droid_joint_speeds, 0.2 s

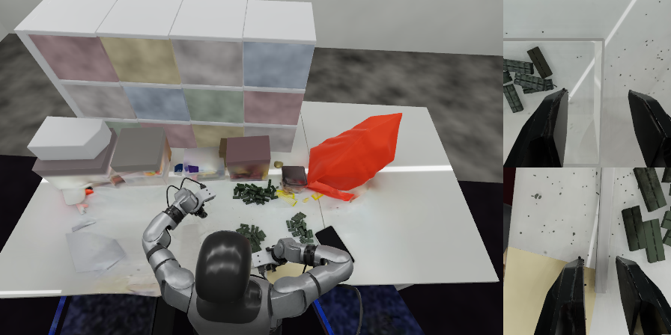R joints -57 -64 83 -31 18 34 37, 160 -96 14, -11 33 -94, 95 32 0, 23. L joints -71 53 -57 15 -26 67 -48, 337 173 59, 16 -20 -97, -76 -65 1, 46. Camera -110 -48 1073, 55 3 -83, 7 -100 1

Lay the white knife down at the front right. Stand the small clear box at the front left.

[0.00, 0.01, 0.01, -0.02, 0.00, 0.03, -0.01, 1.00, 0.04, 0.02, 0.04, -0.03, -0.01, -0.01, 0.02, 0.99]
